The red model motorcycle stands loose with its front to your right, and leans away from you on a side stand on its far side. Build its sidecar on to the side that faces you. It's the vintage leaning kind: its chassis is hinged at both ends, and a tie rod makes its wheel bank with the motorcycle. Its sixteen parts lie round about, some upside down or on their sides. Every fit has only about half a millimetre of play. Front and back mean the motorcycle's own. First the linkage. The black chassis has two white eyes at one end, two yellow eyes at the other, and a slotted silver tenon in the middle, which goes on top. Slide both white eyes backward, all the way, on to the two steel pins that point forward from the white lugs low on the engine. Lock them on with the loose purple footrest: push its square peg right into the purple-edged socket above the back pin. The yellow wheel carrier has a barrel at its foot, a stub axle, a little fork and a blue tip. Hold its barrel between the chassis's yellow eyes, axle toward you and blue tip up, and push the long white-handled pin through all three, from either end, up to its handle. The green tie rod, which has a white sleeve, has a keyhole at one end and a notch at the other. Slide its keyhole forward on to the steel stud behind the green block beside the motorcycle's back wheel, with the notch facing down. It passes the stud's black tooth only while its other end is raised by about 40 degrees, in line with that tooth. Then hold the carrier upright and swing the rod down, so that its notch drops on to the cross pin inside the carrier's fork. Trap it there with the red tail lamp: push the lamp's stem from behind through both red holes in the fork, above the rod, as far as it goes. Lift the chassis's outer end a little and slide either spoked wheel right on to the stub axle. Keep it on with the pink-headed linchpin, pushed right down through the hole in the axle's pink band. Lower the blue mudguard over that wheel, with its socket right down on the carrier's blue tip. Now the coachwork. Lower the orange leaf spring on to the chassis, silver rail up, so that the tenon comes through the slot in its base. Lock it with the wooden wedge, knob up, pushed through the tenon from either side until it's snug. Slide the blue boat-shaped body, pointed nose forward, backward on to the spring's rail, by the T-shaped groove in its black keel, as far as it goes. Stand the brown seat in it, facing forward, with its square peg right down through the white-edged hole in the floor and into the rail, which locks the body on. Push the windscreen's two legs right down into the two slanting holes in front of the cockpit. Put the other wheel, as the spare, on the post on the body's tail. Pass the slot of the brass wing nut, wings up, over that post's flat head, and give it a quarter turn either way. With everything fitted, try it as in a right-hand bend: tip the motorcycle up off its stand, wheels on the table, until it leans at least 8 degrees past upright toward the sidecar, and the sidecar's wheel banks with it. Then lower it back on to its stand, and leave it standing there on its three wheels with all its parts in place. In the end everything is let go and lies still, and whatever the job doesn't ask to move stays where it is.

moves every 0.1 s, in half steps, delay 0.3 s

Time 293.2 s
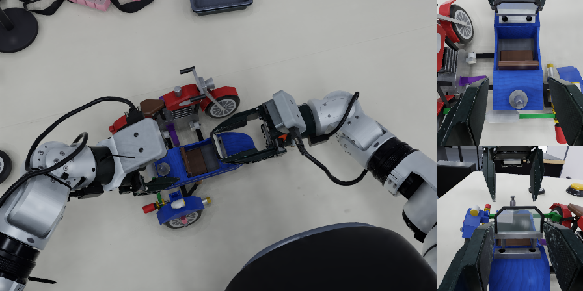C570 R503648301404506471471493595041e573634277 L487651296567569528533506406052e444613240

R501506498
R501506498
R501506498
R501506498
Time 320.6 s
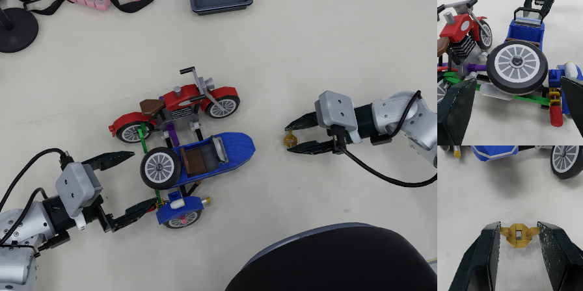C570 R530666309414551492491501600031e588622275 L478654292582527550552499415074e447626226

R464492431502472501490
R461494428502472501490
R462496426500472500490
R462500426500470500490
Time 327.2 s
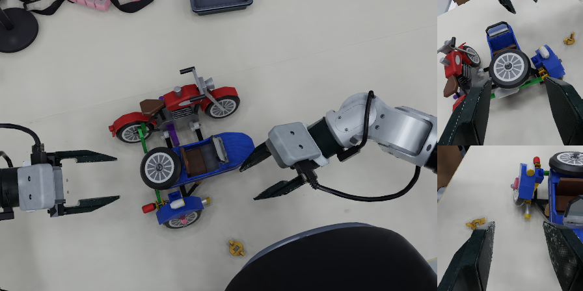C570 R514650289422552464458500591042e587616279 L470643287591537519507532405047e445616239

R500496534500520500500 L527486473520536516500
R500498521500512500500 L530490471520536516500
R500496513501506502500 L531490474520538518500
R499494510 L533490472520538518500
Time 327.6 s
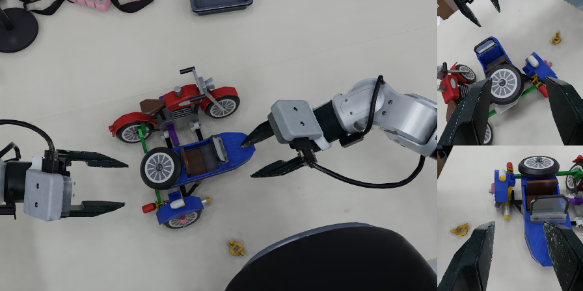C570 R513647295418551474470501595042e587614279 L474640283590543508488541409047e444611240

R499494510 L537494475521538519500
R499492510 L536498477523536520500
R498494508 L537502480523536520500
R499496504 L537506482521536519500e505476518
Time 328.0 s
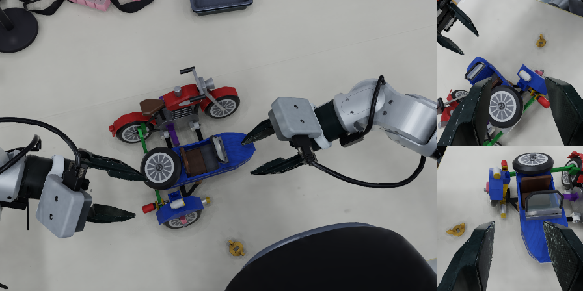C570 R513647296418552476473501596042e587614279 L480638279585552493464549420047e444608241

L538512484522538517500e508478523
L539522482520538518500
L536530484518538518500
L534526489521538519500
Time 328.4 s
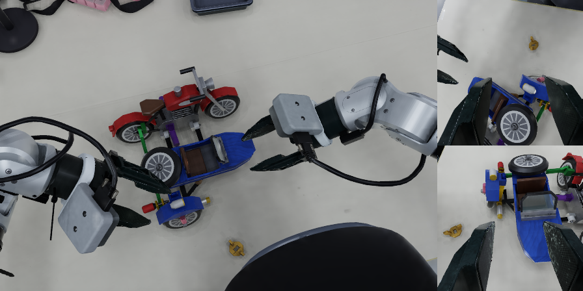C570 R513646297417551477474501597042e587614279 L486637276576563484443554438047e445605243

L535526496524538518500
L532526497524536518500
L531530501523536520500
L530530503525536520500
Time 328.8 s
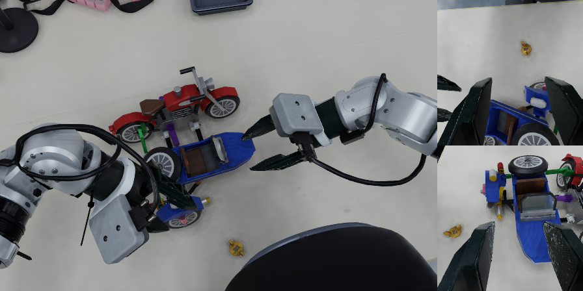C570 R513646297417551477474500597042e587614279 L492641273565572475425553460047e447604247

L528530504526536518500
L528530504524536518500
L527532506524536518500
L527532506524536518500
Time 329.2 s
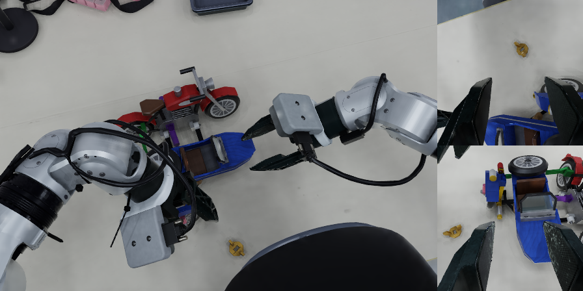C570 R513646297417551477474500597042e587614279 L498647273550582473414548486047e450606253

L525532506525534520500
L525532506525534520500
L527532506526536518500
L525532506526536518500e538500532
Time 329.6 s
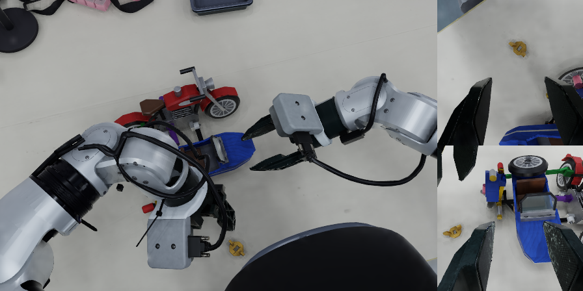C570 R513646297417551477474500597042e587614279 L503652273536590474409540512047e455609259

L524532505525536520500e539498530
L523534501523536520500
L515526498515524513500
L507522498515520513500
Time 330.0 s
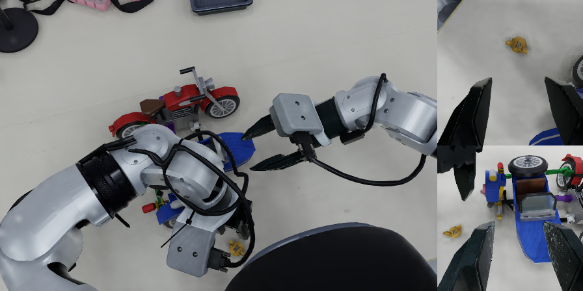C570 R513646297417551477474500597042e587614279 L508657273521596482411526537047e461610264

L504522493515520513500
L507524492515524513500
L501520490514518510500e514494508
L499516489510516507500e508490507
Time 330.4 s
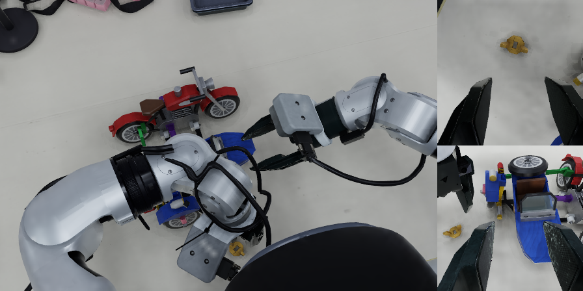C570 R513646297417551478474500597042e587614279 L511662273511599489416515553047e465611267

L497514489508514507500
L498514487508514507500
L500514487508514507500
L500510492507510506500
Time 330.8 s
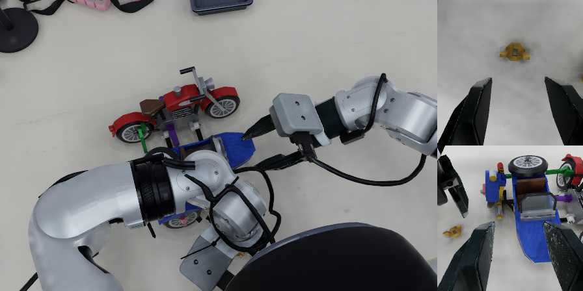C570 R513646297417551478474500597042e587614279 L511665271504600496422506562047e468611268

L501506496503506503500
L501504498e505490504
Le503490503
hold
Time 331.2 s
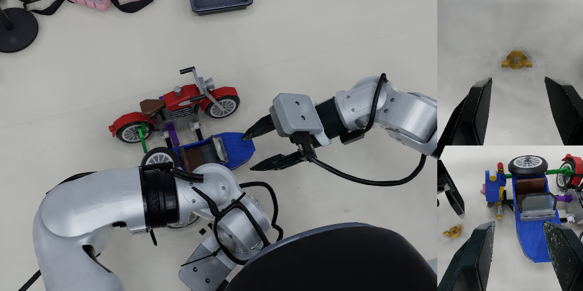C570 R513646297417551478474500597042e587614279 L511666269501600499426502567047e468611268

hold
hold
hold
hold
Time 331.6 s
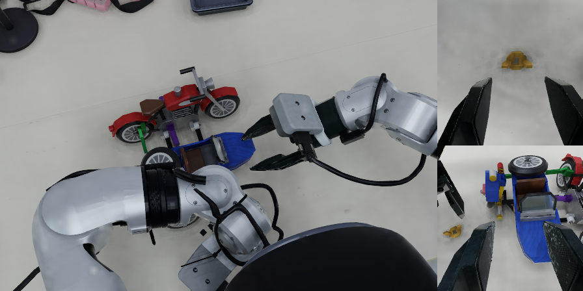C570 R513646297417551478474500597042e587614279 L510666269501600500427501568047e469611269

hold
hold
hold
L499512502
L500522500
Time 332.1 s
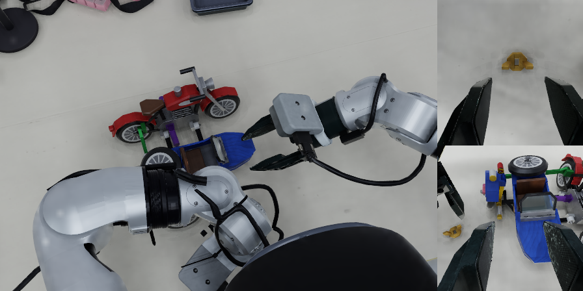C570 R513646297417551478474500597042e587614279 L511667269501600500427501568047e469611269

L498526499
L498516499
L498514499
L498516499
L499520498
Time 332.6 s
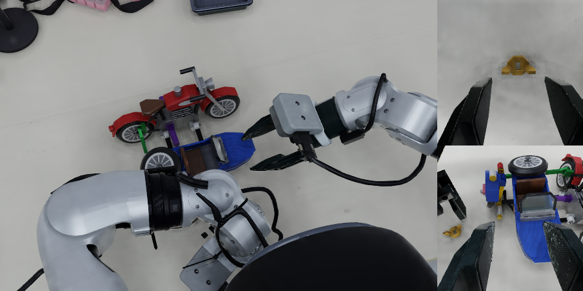C570 R513646297417551478474500597042e587614279 L511670269501600500427501568047e469613268

L498518499
L499518498
L498512499
L499508498
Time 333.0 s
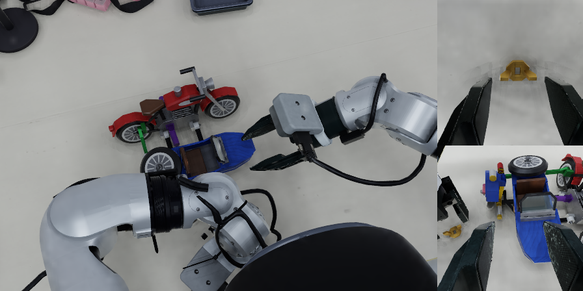C570 R513646297417551478474500597042e587614279 L511672269501600500426500568047e469615268

L499504498
L499502496
hold
hold
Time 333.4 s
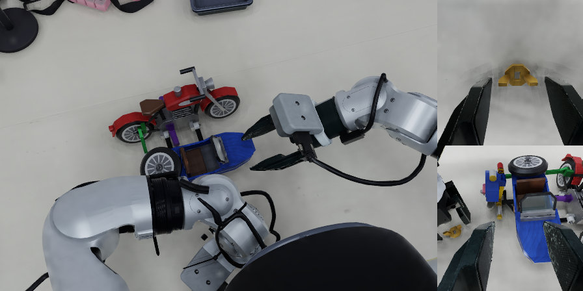C570 R513646297417551478474500597042e587614279 L510674269501600501426500568047e469616268

hold
L501502498498502499473
L501500498498502499473
L500500500500500500484
L499500502500500500489
L499500502500500500489
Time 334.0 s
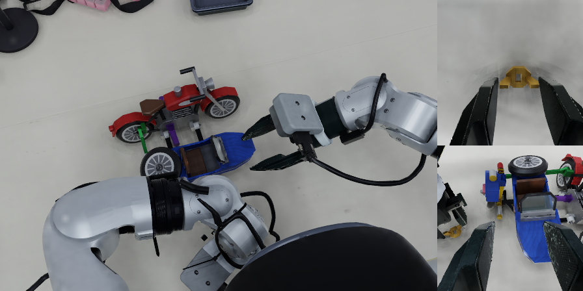C570 R513646297417551478474500597042e587614279 L510674269501600500427501568033e469616268

L499500502500500500489
hold
hold
hold
hold
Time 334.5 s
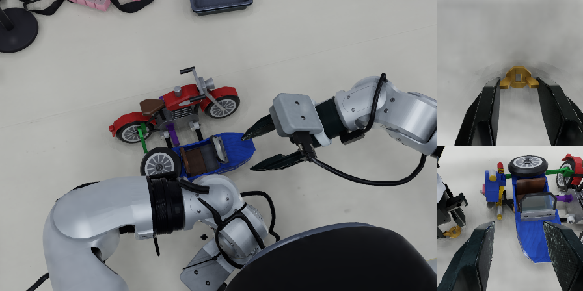C570 R513646297417551478474500597042e587614279 L510674269501600499427501568031e469616268

L499480502
L500460500
L498444499499484496490
L496440501498470491490
L484438510498460487490
L480438517498460487490
L469440526498460487490
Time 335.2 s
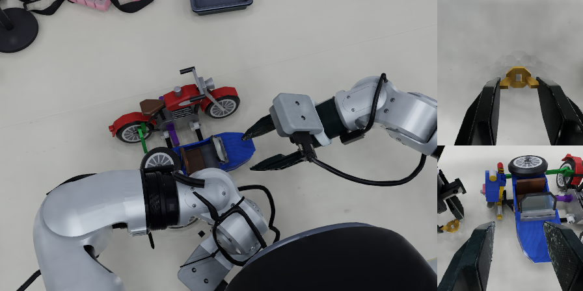C570 R513646297417551478474500597042e587614279 L509668270501600500424500564031e467611268

L467442532498462487490
L457446537500460485490
L454448543500460485490
L451452546500460485490
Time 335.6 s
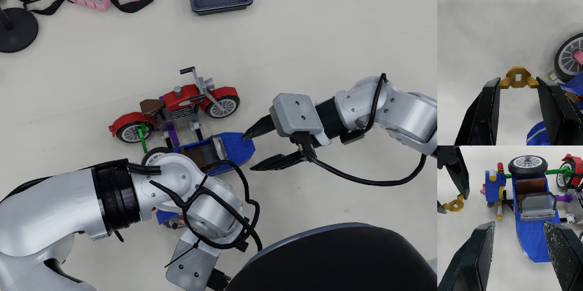C570 R513646297417551478474500597042e587614279 L504658274507600501410506543031e459605263

L450456550500460487490
L469470533499476489490
L470476531501474490490
L466478536501472490490
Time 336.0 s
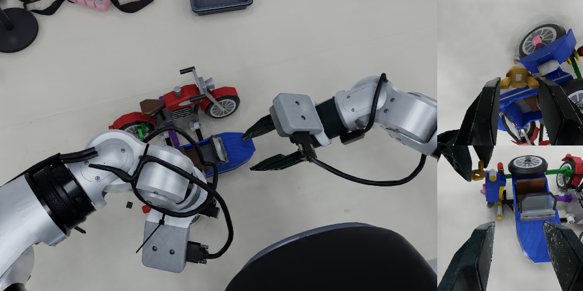C570 R513646297417551478474500597042e587614279 L494650281513599504403512519031e453600257

L470480531500474492490
L474486530501474490490
L473488527501472490490
L473490527501474490490
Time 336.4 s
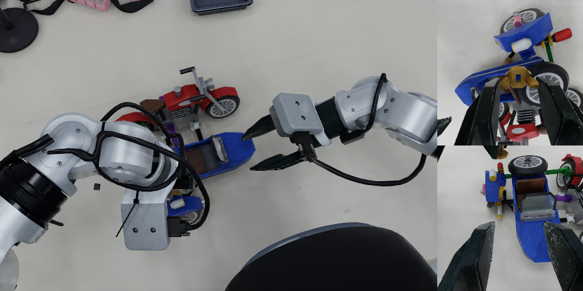C570 R513646297417551478474500597042e587614279 L488647287517598506401517502031e451598254

L480496523501474490490
L486502519501476490490
L487502517502476492490
L489500517504480495490
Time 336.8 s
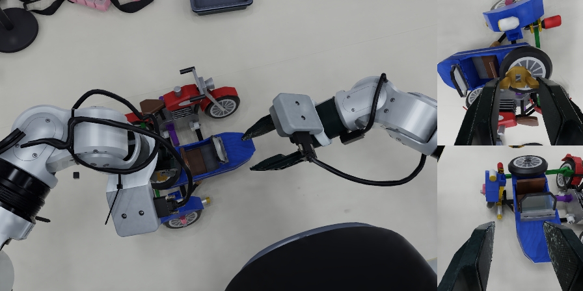C570 R513646297417551478474500597042e587614279 L483646291520598509403521488031e450598253

L492504514503484497490
L495508511501486496490
L495510509501488496490
L497508510503490497490
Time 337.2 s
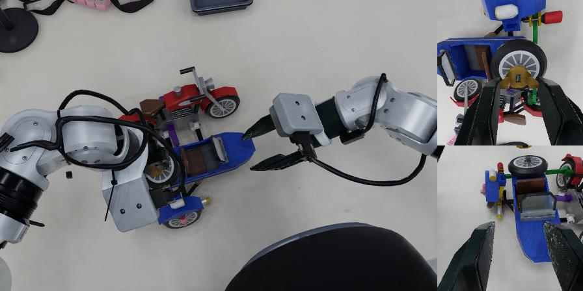C570 R513646297417551478474500597042e587614279 L481647293522597511406524476031e449599252

L497502510503492497490
L498496508
L499494504
L499494504
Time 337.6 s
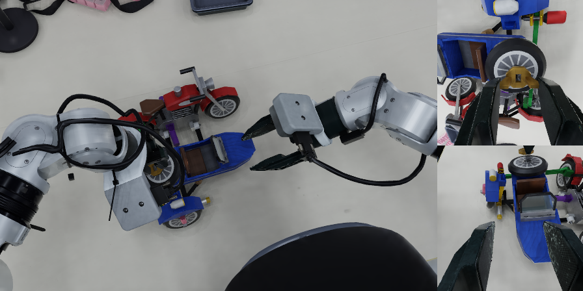C570 R513646297417551478474500597042e587614279 L480650294523597512408526471031e449600251

L501494504
L501496504
L501496502
hold
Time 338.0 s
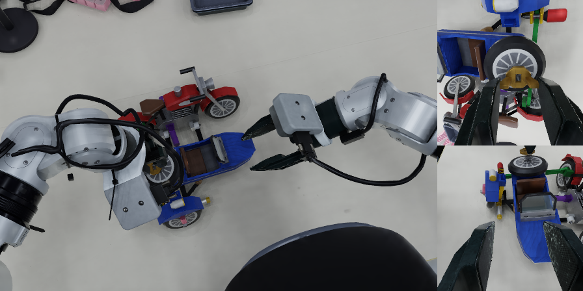C570 R513646297417551478474500597042e587614279 L480650294523596513408526470031e449600251

hold
hold
hold
L501502498501502502490
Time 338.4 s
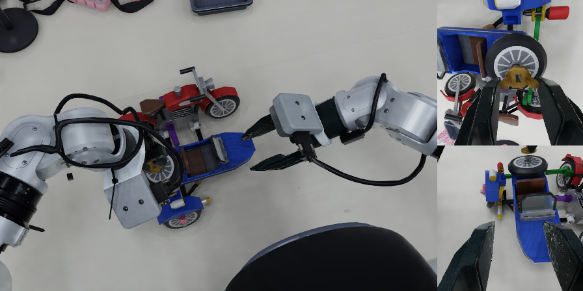C570 R513646298417551478474500597042e587614279 L480649295523596514409527469031e449600251

L502504499
L502506499
L500506500
L502506501
L502506501
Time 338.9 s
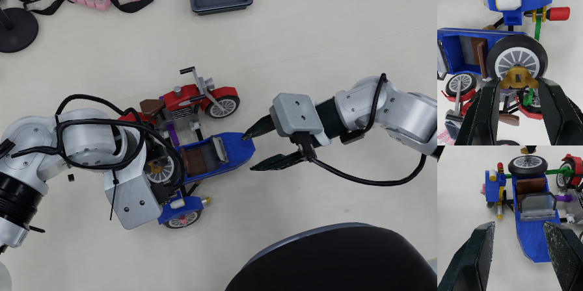C570 R513646298417551478474500597042e587614279 L480649294523596514408526470031e448600251

L502504501
L502504501
L502504501
L502506501
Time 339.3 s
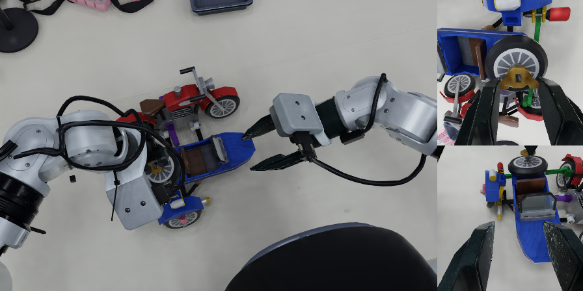C570 R513646298417551478474500597042e587614279 L480650294523596514408526469031e448601251

L502506501
L502504501
L502504501
L502504501
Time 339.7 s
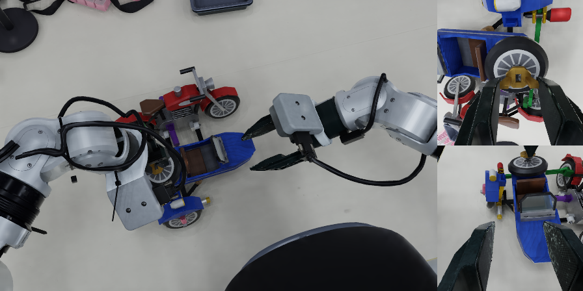C570 R513646298417551478474500597042e587614279 L480651294523596514408526470031e448601251

L502506501
L502506501
L501508502
L501510502
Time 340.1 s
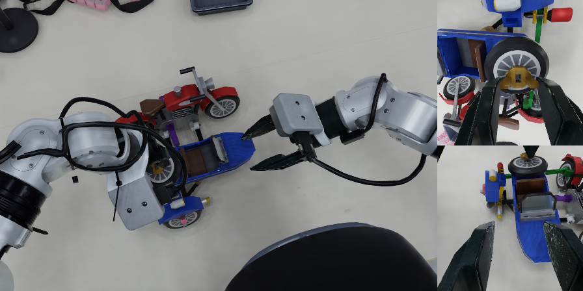C570 R513646298417551478474500597042e587614279 L481651295523596514408526470031e449601251

L502508501
L500504500
hold
hold
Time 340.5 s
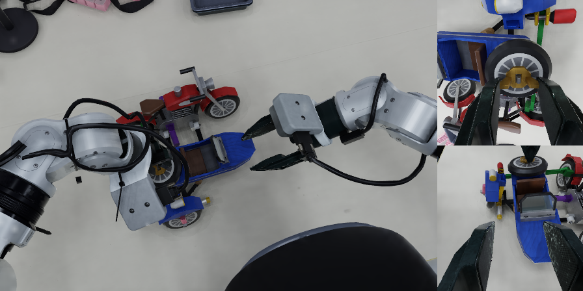C570 R513646298417551478474500597042e587614279 L481652295523596514408526470031e449602251

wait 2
L498502499499484498490
L498502499495468496490
L501500498490458493490
L501500498488456492490
L501502496488454492490
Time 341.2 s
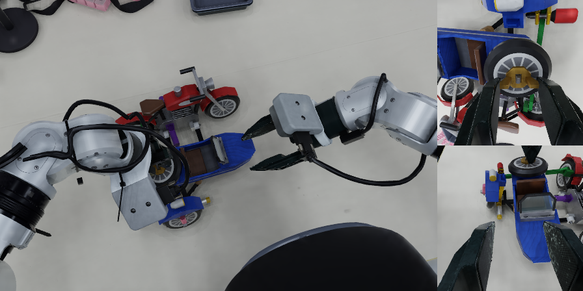C570 R513646298417551478474500597042e587614279 L481653295523596515410527466031e448602251

L501502496488454492490
L503502497488454492490
L503502497488456492490
L503502497488456492490
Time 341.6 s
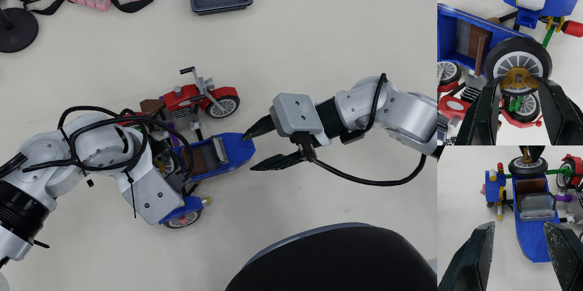C570 R513646298417551478474500597042e587614279 L481653295522596516423527442031e447602249

L503502497488456492490
L503500497488454492490
L503500497488454492490
L503500497488456492490
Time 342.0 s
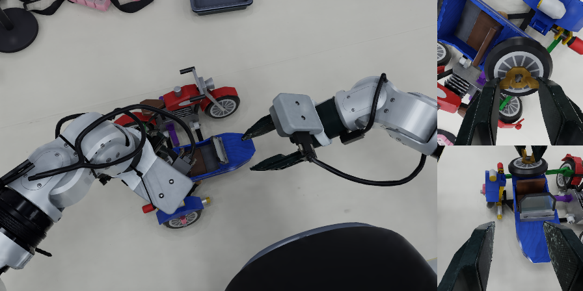C570 R513646298417551478474500597042e587614279 L481653295522596516443526422031e447602248

L503500497488456492490
L503500497490456491490
L505500497490456491490e503512505
L504500499490456493490e504514507
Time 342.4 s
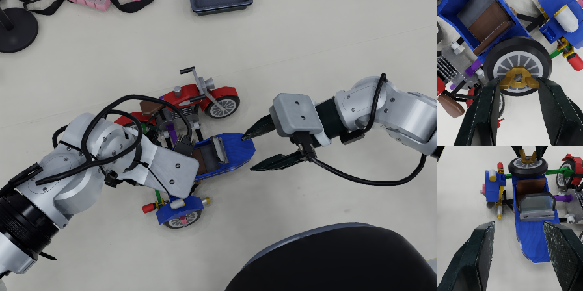C570 R513646298417551478474500597042e587614279 L481653294521597515468522408031e447602249

L502498499488456492490
L502498499488456492490
L502500499490456493490
L502500499490454493490
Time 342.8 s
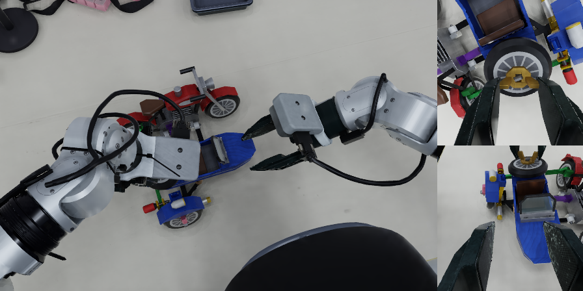C570 R513646298417551478474500597042e587614279 L481653294522596515495517402031e448604249

L502500499490456493490
L502500499493470494490
L502500499497486497490
hold
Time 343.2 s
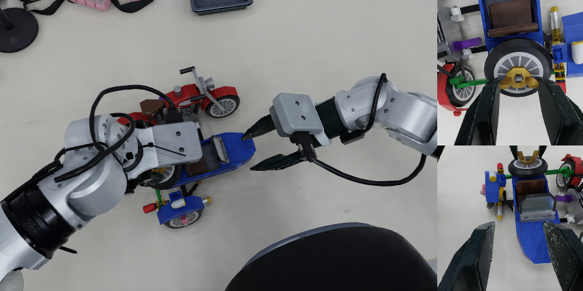C570 R513646298417551478474500597042e587614279 L481653294521597515523510403031e449605251

hold
hold
L502500501500502500514
L502500501500502500511
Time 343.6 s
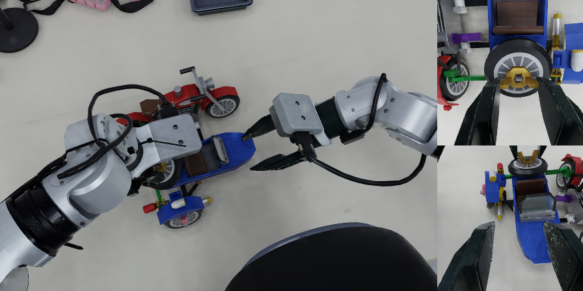C570 R513646298417551478474500597042e587614279 L481653294522596515532508406031e449605252

L502500501500502500507
hold
hold
hold
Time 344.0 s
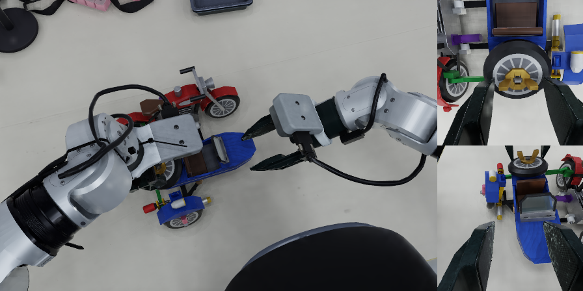C570 R513646298417551478474500597042e587614279 L482653294522596515532507406042e449605252

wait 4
L492470498
L485440493
L488450492
L498478493
L503498497
hold
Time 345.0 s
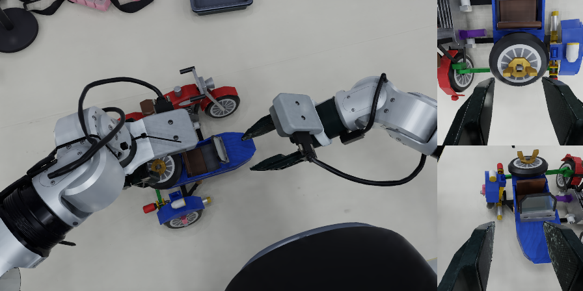C570 R513646298417551478474500597042e587614279 L480647294521597516532508406042e449602252

hold
hold
R501500502512506502500 L494480486500486492484
R501500502524510503500 L488462469502472486484
R501498502536512507500 L487454473504464480491
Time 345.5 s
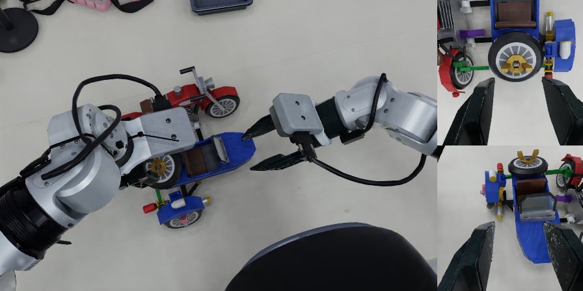C570 R513646298417551478474500597042e588614279 L480646293522596515531507405042e448601250

R499498504539510508500 L496458484504464478500
R503500505539510508500 L500466508504464478500
R502500507539510508500 L500470521504462480500
R502502507539512508500 L501480538504460480500
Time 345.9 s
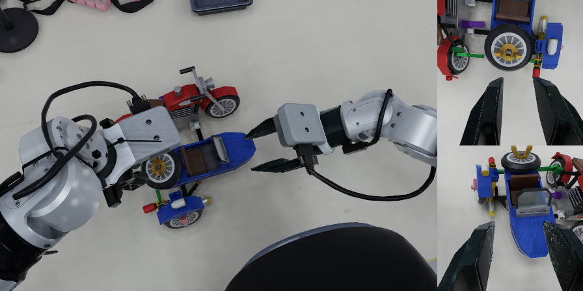C570 R514647298415552490481488597042e590613276 L478640289527594520546505412026e446600246

R500502506539512508500 L501488546502460480500
R498502506538510507500 L505500560502460478500
R497504503538510507500 L507506569504460480500
R496504499524506503500 L509518576504460480500
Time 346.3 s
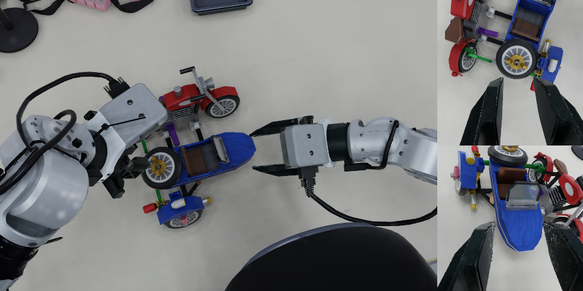C570 R515649300413549508490466593042e593613272 L479635293533590529564501423026e447602248

R495502494512500502500 L512522572502462480500
R497500495 L509520553502474486500
R499504496 L504520543501478490500
R499504496 L505522539502482492500
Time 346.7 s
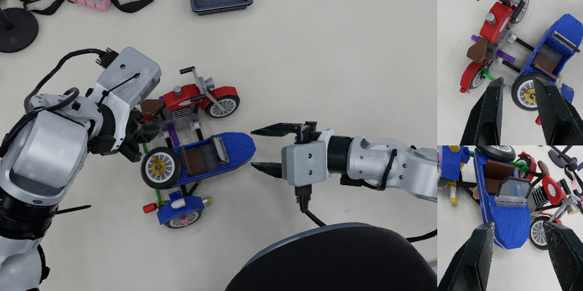C570 R515649301413544522496449586042e594614270 L482636306536584540580494440026e452608255

R499504496 L509522538502482492500
R499502496 L500516534504484495500
L501510523503490497500e505498506
L500510521502494501500e498490501
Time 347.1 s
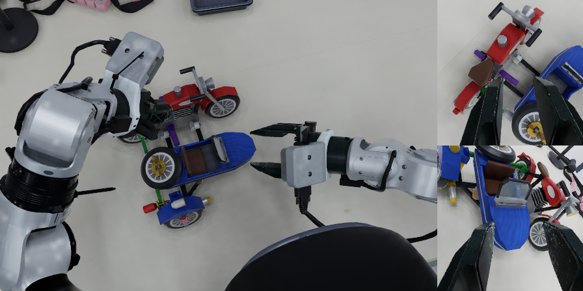C570 R515649301413544522496448585042e594614270 L484641314538581544586487451026e456612260

L511510514
L512510514500500500500
L511510514
L508508515502500501500
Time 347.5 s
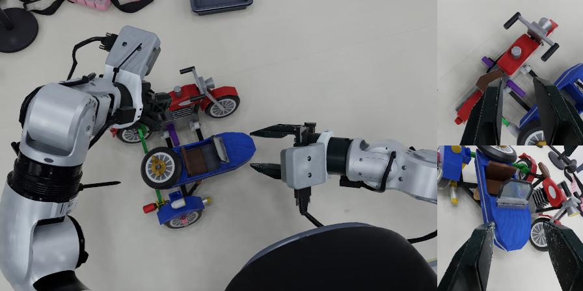C570 R515649300413544522496448585042e594614270 L484643318535580548589486458026e458613261

L508508515
L505504510
L502500507e496490499
L503496503e494488498
